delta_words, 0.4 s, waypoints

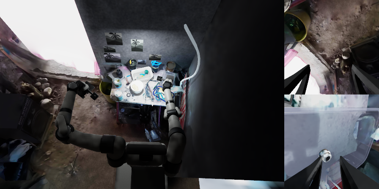R 285 1256 791, 23 81 54, 23 -59 78, 30. L -393 1063 553, -17 98 12, -59 -1 -81, 70. Camera 1292, 2 89 46, 100 -2 0

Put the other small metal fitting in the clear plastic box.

R left 8 up 10 near 3 tipnear 1 ccw 1 close 1 L right 0 close 1
